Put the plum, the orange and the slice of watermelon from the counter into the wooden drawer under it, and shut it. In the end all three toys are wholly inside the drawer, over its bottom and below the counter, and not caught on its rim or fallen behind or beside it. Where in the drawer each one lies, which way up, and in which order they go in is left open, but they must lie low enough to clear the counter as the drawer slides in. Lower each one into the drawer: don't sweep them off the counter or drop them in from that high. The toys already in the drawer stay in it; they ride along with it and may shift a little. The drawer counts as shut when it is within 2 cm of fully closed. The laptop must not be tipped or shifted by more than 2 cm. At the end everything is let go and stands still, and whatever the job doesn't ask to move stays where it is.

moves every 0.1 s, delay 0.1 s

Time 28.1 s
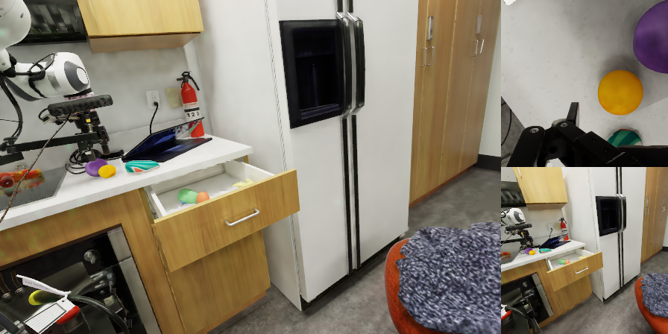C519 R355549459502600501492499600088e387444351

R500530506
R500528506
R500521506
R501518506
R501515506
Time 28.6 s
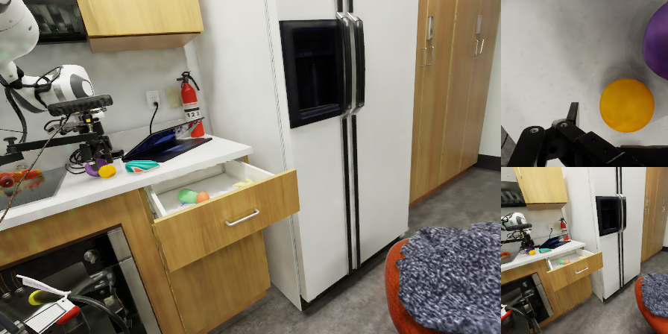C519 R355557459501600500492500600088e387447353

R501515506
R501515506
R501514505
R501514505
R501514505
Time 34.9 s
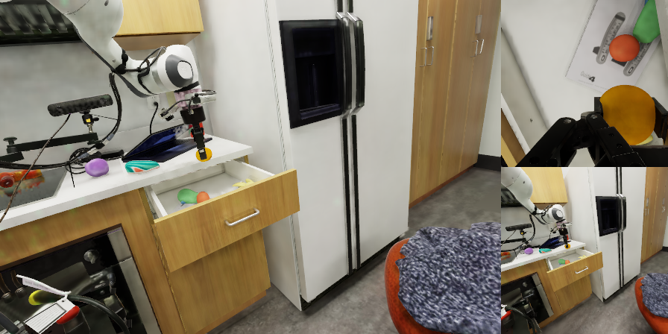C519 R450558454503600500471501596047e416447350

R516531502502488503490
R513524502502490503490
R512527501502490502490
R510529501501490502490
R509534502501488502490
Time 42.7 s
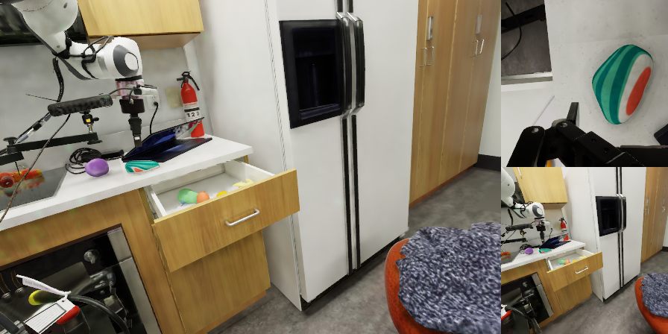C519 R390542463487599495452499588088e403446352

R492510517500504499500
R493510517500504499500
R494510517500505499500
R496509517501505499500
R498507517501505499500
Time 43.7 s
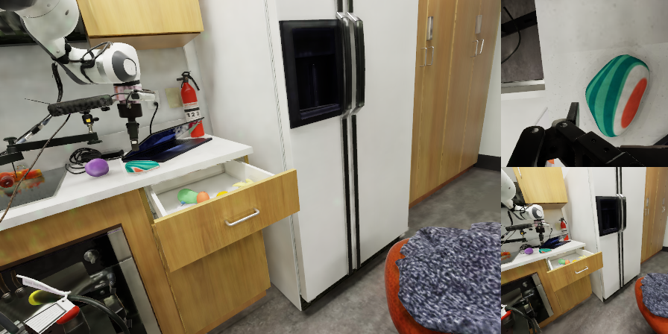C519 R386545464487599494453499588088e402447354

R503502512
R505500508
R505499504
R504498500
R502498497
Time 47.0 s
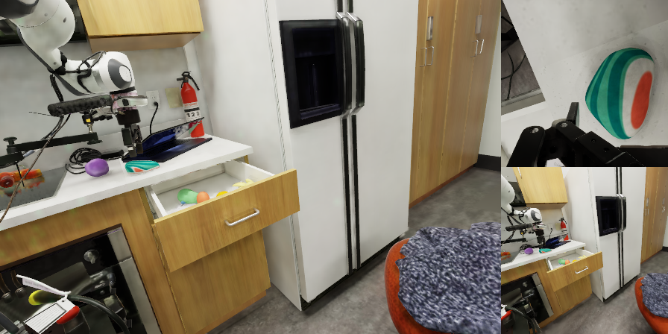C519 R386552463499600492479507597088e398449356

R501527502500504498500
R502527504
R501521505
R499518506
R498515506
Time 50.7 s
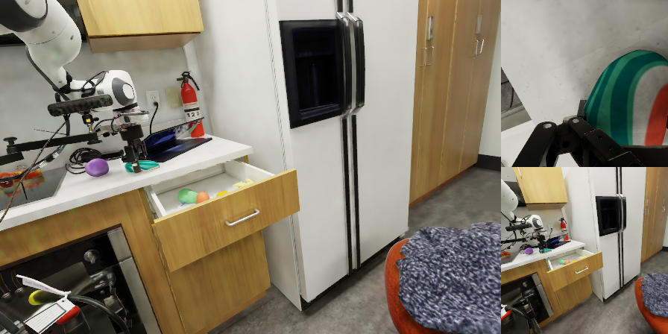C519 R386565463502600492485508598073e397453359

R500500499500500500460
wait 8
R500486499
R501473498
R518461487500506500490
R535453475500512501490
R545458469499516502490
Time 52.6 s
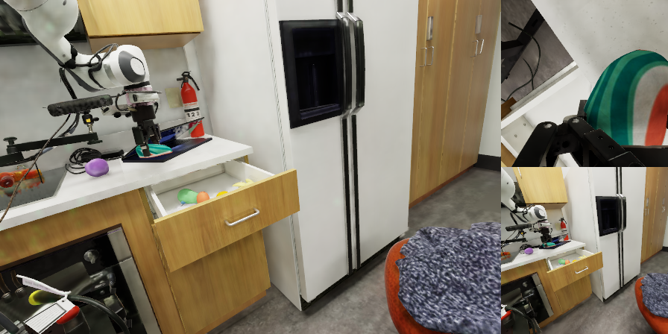C519 R406550454502599490505510599073e402443349

R531492471499517504490
R527492475500514504490
R529495475500514504490
R529497475500515504490
R533500474501517503490
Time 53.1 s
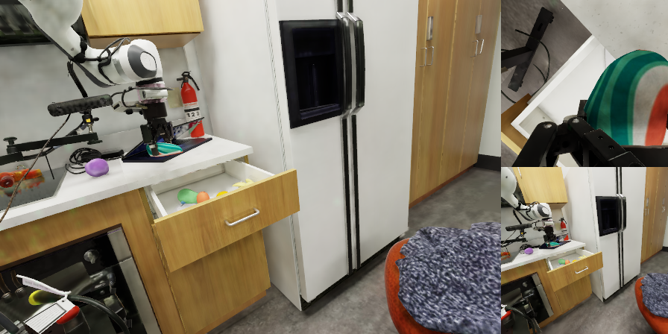C519 R419549447499599488521512597073e405440345

R526500479501514503490
R527503480502513503490
R527507482503513503490
R532511481503514502490
R525509485503511502490
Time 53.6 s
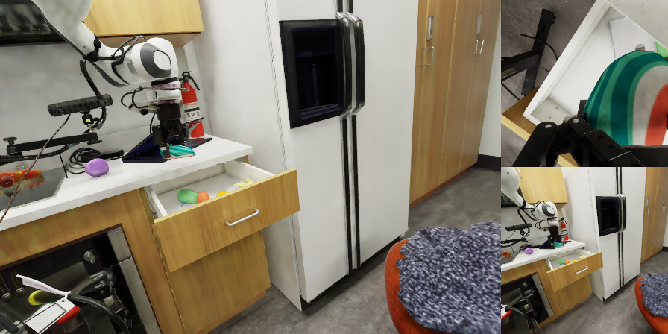C519 R432551440497599486536514592073e408439343

R525513486503508502490
R525518487504506502490
R529523487504505502490
R523521490504503502490
R523526492504502503490
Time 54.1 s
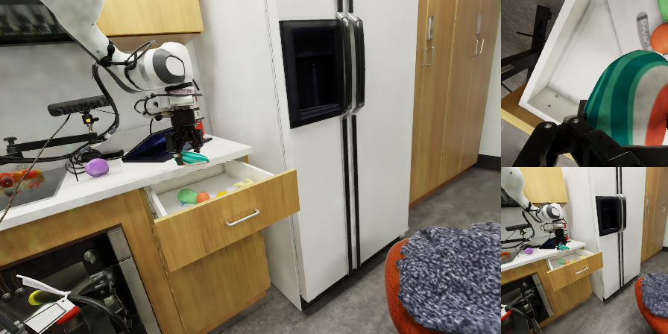C519 R443557435497599486545514588072e412440342

R523531494504500502490
R525537495505499502490
R521531496505499502490
R519535497504499502490
R518537497504499502490
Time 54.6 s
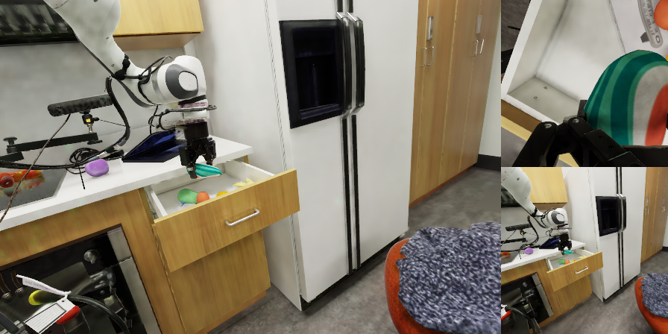C519 R452568431497599487546513588072e416443345

R518541498505499501490
R515534499505499501490
R513537499504499501490
R511539499504499501490
R511543500504499501490
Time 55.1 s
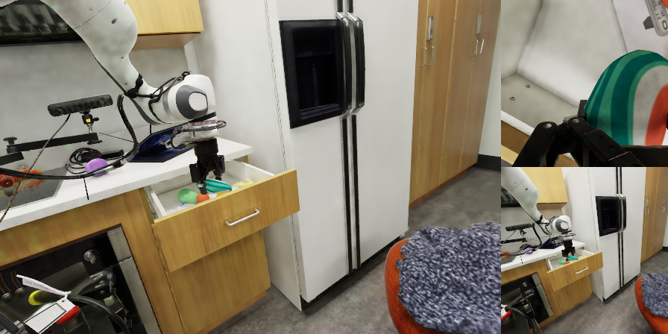C519 R457582430498599488546512588072e419448349

R509536501504499501490
R508535501504500501490
R507530503504500501490
R507526504504500501490
R506522504504499501490
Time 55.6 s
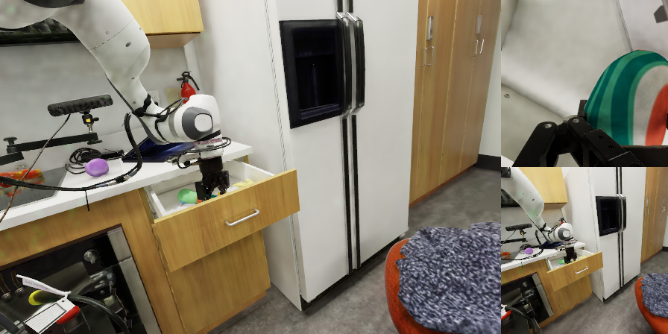C519 R458595429498599489546511588072e422454354

R507517505504499501490
R507514506504499501490
R507511506503500501490
R507511506503500501490
R507511507503500501490
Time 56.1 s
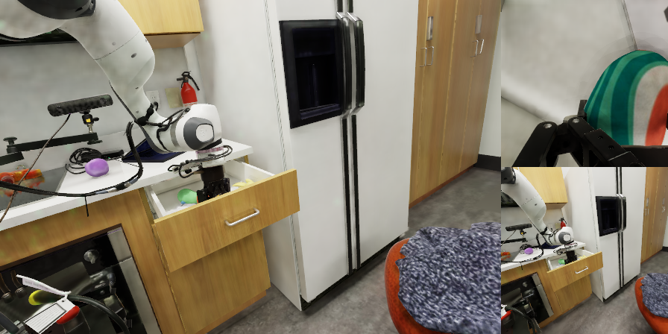C519 R458601428498599489546510588072e423457356

R507509507504500501490
R507509507504500501490
R507510506504500501490
R507508506503500501515
R507506506503500501515
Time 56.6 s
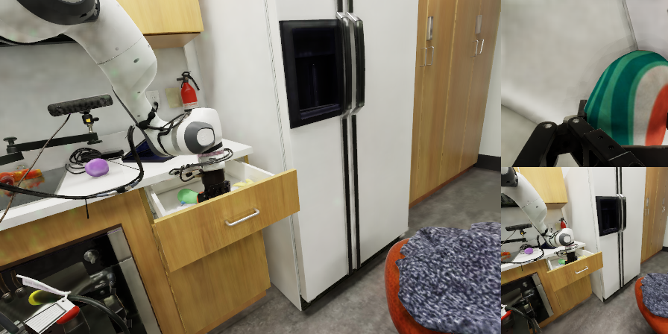C519 R458604428498599490546510588072e423459357

R507504506503500501515
R506504506503500502510
R506503506503500501500
R506503506503500501500
R506502505
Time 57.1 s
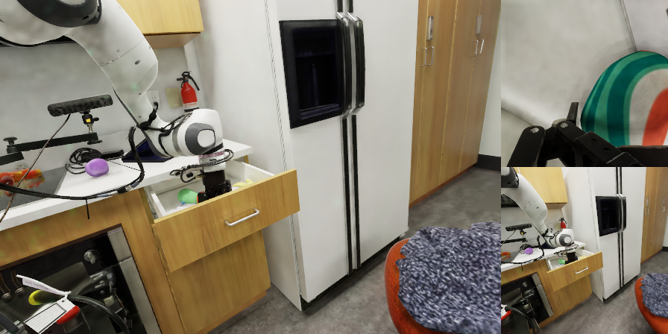C519 R459604429498599490546510588087e423460357

R505502503
R502501502
hold
hold
hold
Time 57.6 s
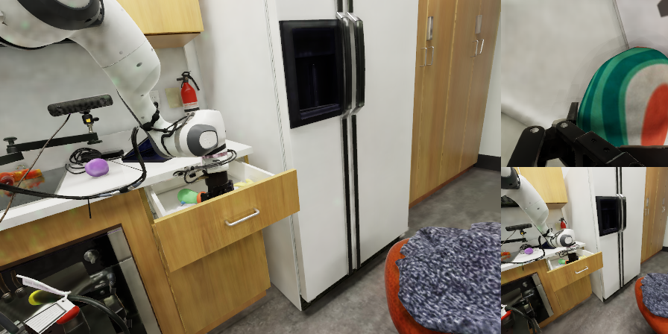C519 R460605430497600492546508589087e424460357

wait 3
R499486500
R500472501
R499448502500497500500
R498428501499495501500
R490416505499489501500
R483412509499484501500
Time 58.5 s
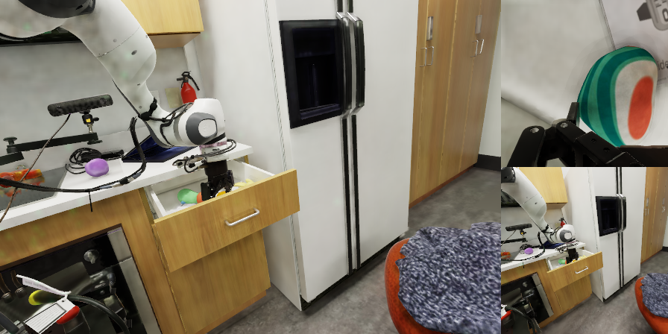C519 R461594433498600494543507590087e422456355

R472419517499479500500
R465428522498475499500
R461439526498473498500
R459448527498472497500
R459456527498472497500
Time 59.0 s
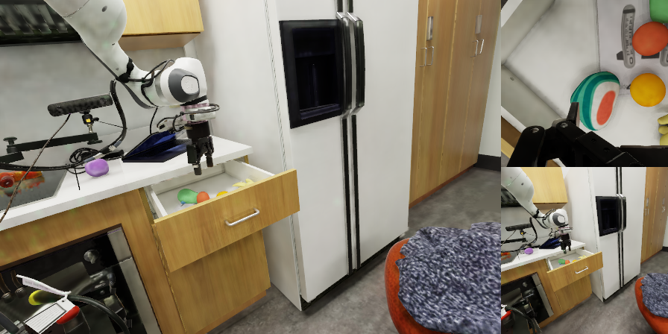C519 R449566443497600496516505599087e416445348

R460460526498472497500
R463466522498474497500
R467470519498476497500
R474475513498480496500
R474478512498481496500
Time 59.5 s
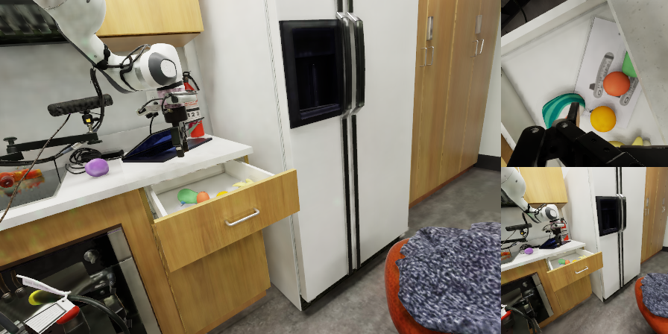C519 R431553455498600497483502598087e411444348

R473479512498480496500
R475481511498482497500
R473481512498481497500
R472482513498480497500
R475485512498482496500
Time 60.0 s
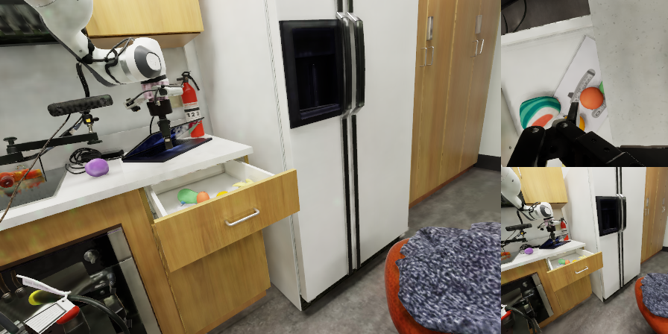C519 R418547460499600498460501591087e407444349

R472487513499482496500
R470488514499481496500
R474490512499482497500
R472490512498482497500
R470489512498481497500
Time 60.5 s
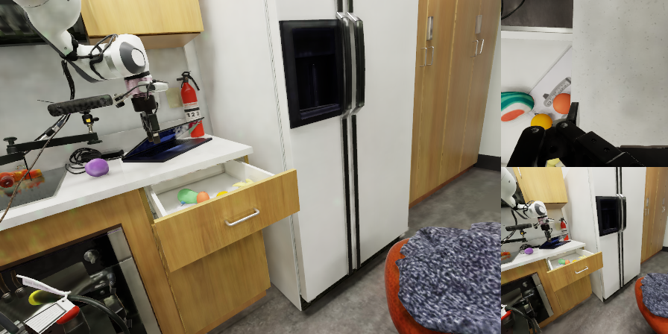C519 R404542465499600500439499579087e404444350

R473490512499482496500
R470491512499482496500
R467491512499481496500
R470492510499482496500
R468493511499482497500
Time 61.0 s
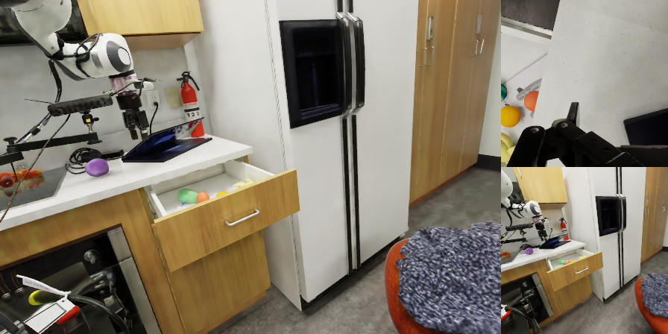C519 R389538469499600501422499562087e400446353

R467493510499482497500
R468494510499483497500
R466494510499482496500
R464495509499482496500
R463496509500482496500
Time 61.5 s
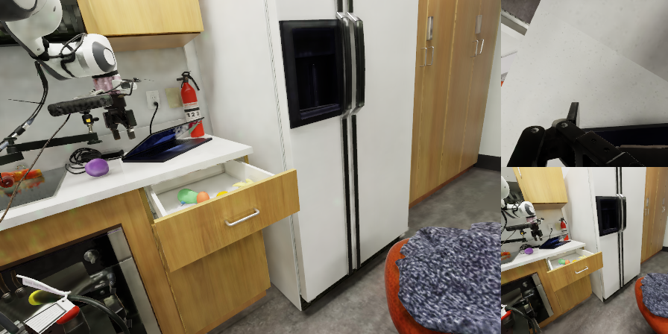C519 R374536471498600501409497542087e396449356

R461497508500483497500
R461499507500483497500
R461499506499483497500
R473500505499487496500
R472502505499488496500
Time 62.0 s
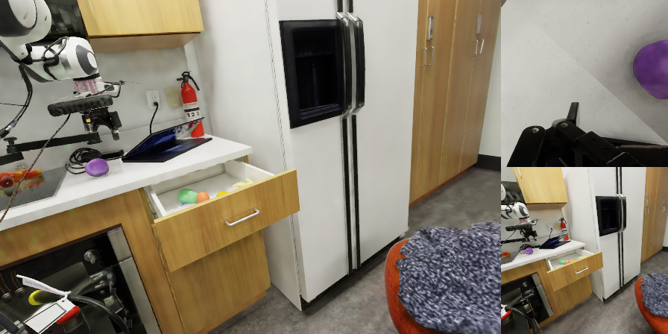C519 R356536472497600501402496521087e391452359

R472505505500489496500
R472506504500489497500
R474506503500490497500
R484504503500493496500
R490505503500495496500
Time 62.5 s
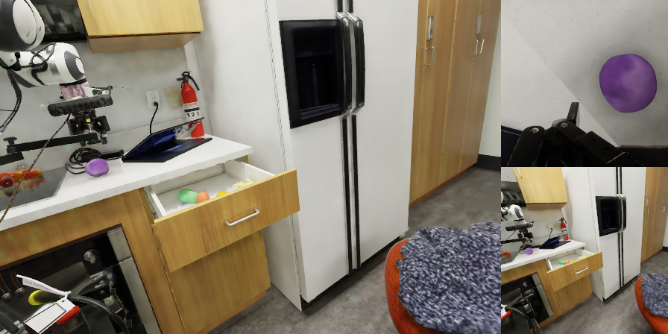C519 R343538472496600501400496507087e386456361

R495507503500496496500
R497508502500496496500
R498508502500496497500
R498507503501497497500
R498506504501497497500
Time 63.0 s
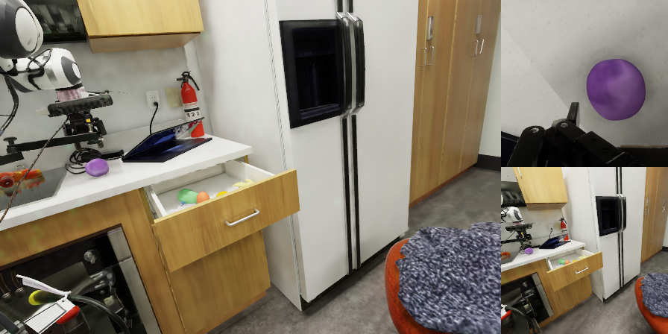C519 R338541472496600500400496501087e384458362

R498505505501497497500
R497506505502497497500
R498504505502498497500
R500502506502499497500
R503500505502499497500
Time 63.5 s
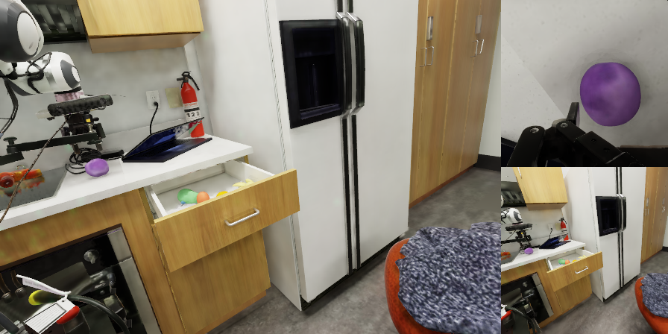C519 R336544471496600499400496498087e384459363

R504499506502500497500
R504499506502500497500
R504499506502500496500
R503499504501500497500
R501500503
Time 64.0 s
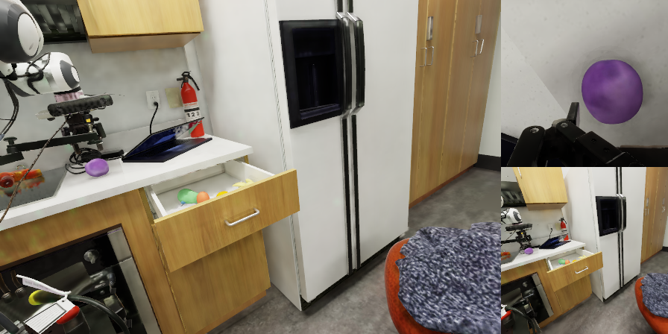C519 R337543472498600501400498497087e383460363

hold
hold
R500500498
R500499497
R500499497
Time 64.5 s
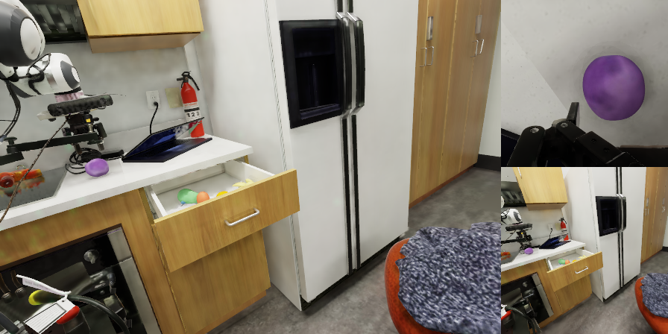C519 R337544473499600501400499497087e383461364

R500499498
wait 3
R502508499501496500500
R503516500501492500500
R503528499501488500500
R502536500501485501500
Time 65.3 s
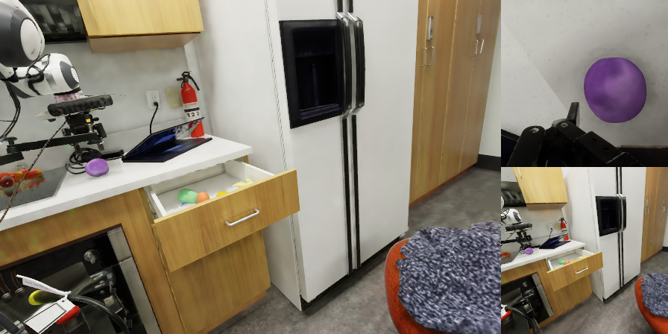C519 R337545473500600500400500495087e383461364

R502535500501486501500
R502531500501490502500
R502525500501493502500
R502521499501495502500
R502517499501495502500
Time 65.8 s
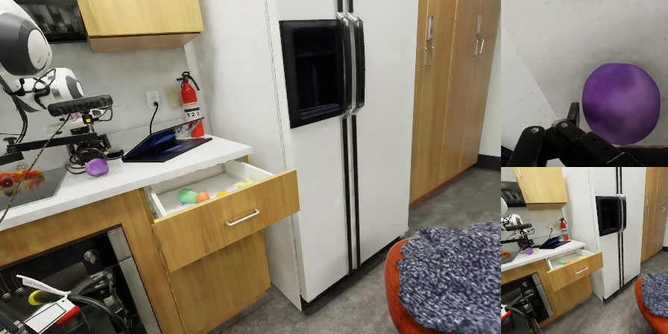C519 R337556473500600500401500486087e383465366

R502512499501496502500
R503511499501496501500
R503511499502496501500
R503512500502496501500
R503513499502496502500
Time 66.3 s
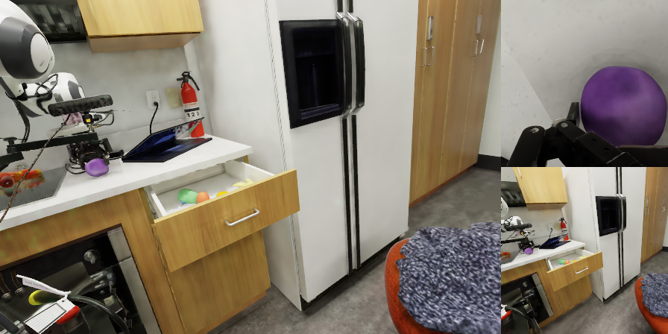C519 R337559473500600500401500485087e383466367

R503513499501497502500
R504511499501497501500
R504508499501497501500
R504505500501497501500
R503504500502497501500
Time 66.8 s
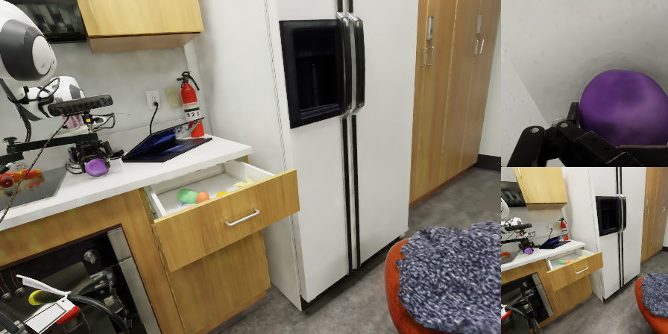C519 R337562473500600499401500485087e383467367

R503503500502497501500
R503503500502497501500
R504503499501497501500
R504501498
R504499497
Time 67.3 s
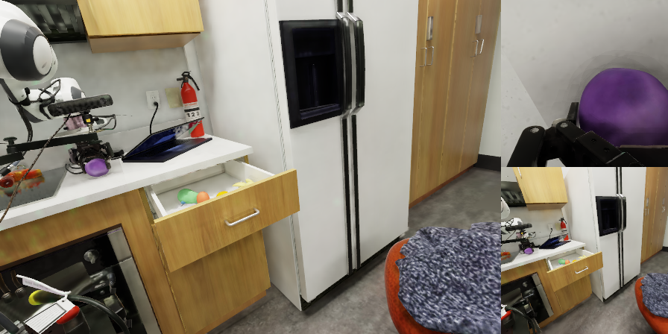C519 R337564473499600501402499483087e384467367

R502497497
R500496497
R499496498
R499497498
hold
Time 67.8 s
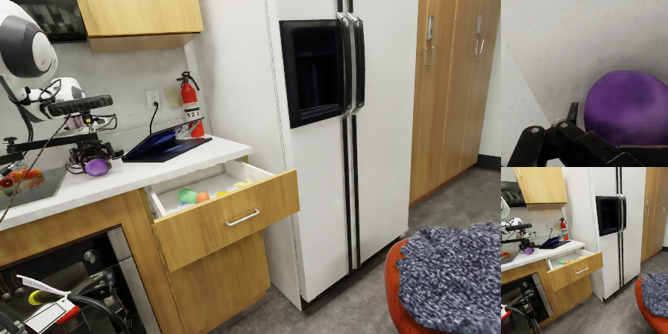C519 R338563473499600501402500481087e385466367

hold
hold
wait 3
R498501501
hold
hold
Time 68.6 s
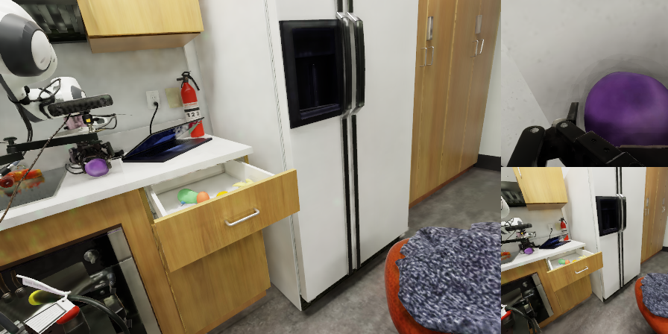C519 R338563472499600501402499482087e385465367

hold
hold
hold
R499501501500500500460
R499501501500500500460
R499501501500500500460
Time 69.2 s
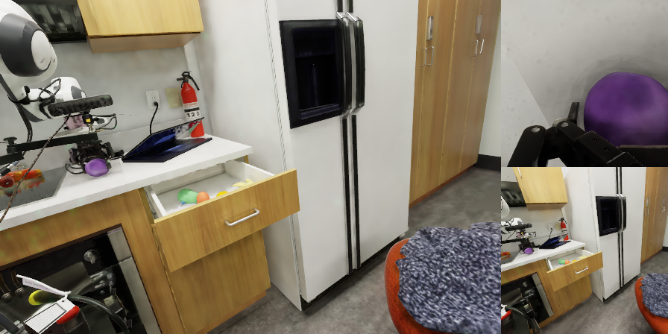C519 R338563472499600501402499482079e385465367

R499501501500500500460
R500501501500500500460
R500501501500500500460
R500501501500500500460
hold
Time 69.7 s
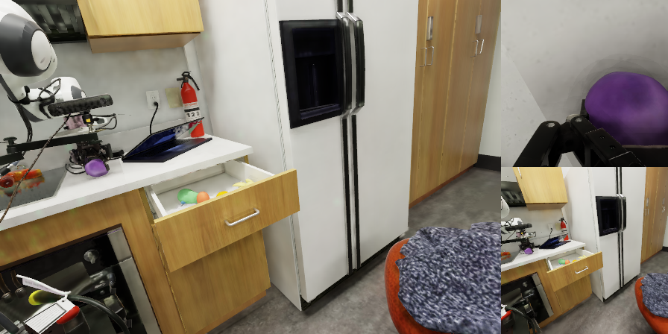C519 R338563473499600501402499482069e385465366

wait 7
R500486501
R500473500
R518460497500503503490
R536451492499505507490
R550457487498506509490
R558466482497506510490
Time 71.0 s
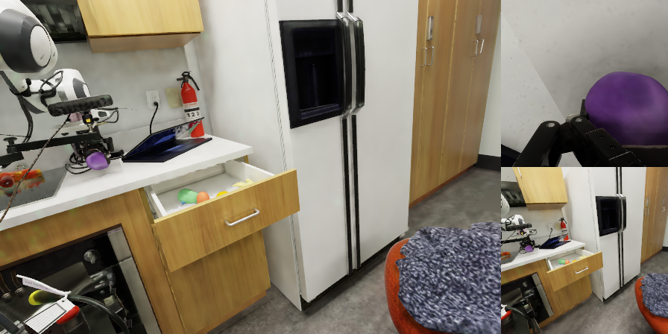C519 R341555476495600502401495486069e387463365

R556478476497506511490
R539487475498504508490
R535491475498504509490
R533492475499505509490
R538492475499505511490
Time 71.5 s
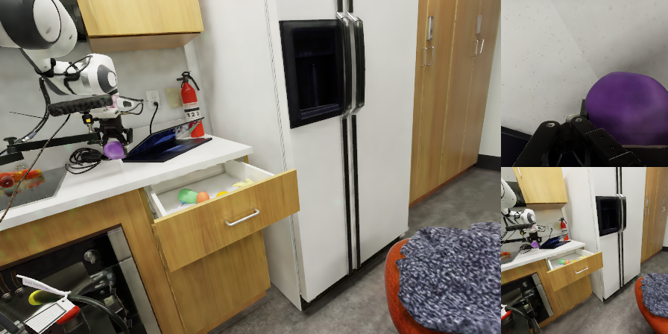C519 R360549474482598500402482495069e399456361

R533492478499504509490
R536492477499505509490
R536493477498506509490
R539493476498507510490
R531494477498505508490
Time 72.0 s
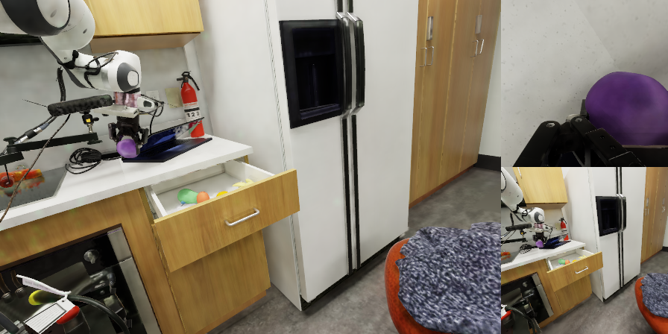C519 R375548472469595499405469504069e408453358

R533494476498506508490
R533494474497507508490
R537494472496508508490
R530494473496506506490
R532494472496506505490
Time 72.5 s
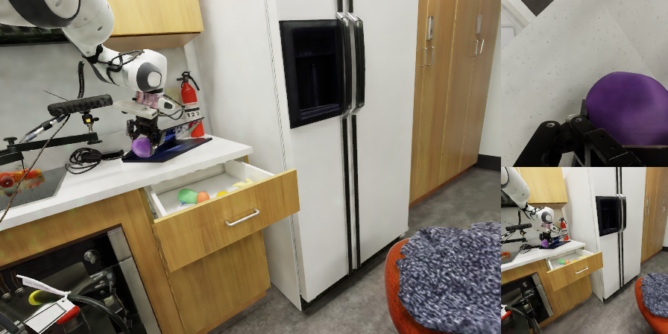C519 R390548469458591501410458515069e416453355

R532495471495506505490
R535495469495507505490
R529495472495505504490
R531497470495506503490
R533498469495507502490
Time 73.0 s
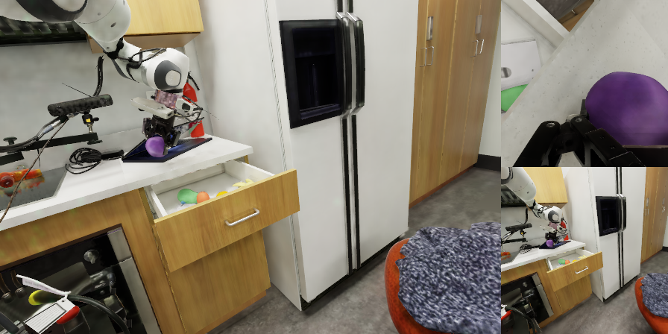C519 R404549465452588501415453526069e423453352

R536499468494508501490
R529498470495506500490
R530499468495506499490
R530499466494507497490
R534500462493508496490
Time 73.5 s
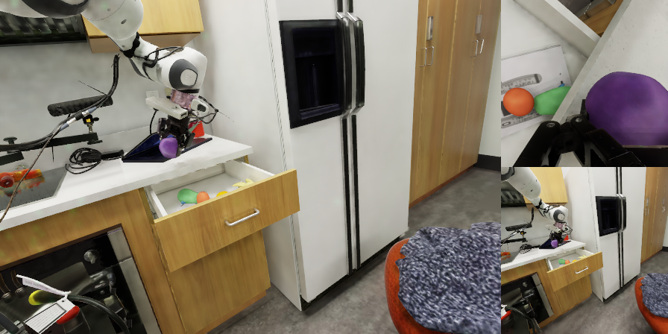C519 R418551461451587502419454535069e427453350

R527499465494507497490
R526500462494507495490
R526503459494508494490
R529506456493509492490
R524504461494507492490
